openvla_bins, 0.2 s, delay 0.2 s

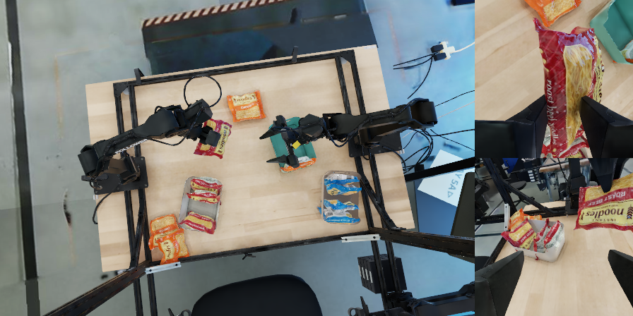R 98 -29 1214, -88 34 32, -24 -92 32, 79. L -107 -79 1238, 39 10 92, 84 38 -39, 27. Camera 1448, 0 -15 -99

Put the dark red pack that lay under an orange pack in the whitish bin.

128 128 128 128 128 128 255 128 156 116 139 123 167 0
